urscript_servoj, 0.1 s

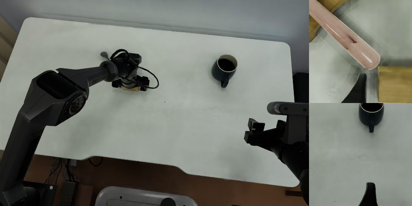R joints 5 54 -28 -2 29 2, 244 -280 312, 63 5 -77, 6 -100 -1, 63. L joints -26 149 -99 12 37 -36, 432 102 15, 15 2 -99, -1 -100 -2, 80. Camera 81 -30 848, 33 4 -94, 12 -99 0
servoj([0.0842, 0.9438, -0.4887, -0.0304, 0.5145, 0.0384]) # right
rq_move(95) # right
servoj([-0.4521, 2.5980, -1.7293, 0.2126, 0.6464, -0.6312]) # left
rq_move(51) # left

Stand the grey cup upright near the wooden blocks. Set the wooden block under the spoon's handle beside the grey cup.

servoj([0.0771, 1.0941, -0.5171, -0.0056, 0.3732, 0.0148]) # right
rq_move(96) # right
servoj([-0.4520, 2.5882, -1.7279, 0.2127, 0.6537, -0.6276]) # left
rq_move(49) # left
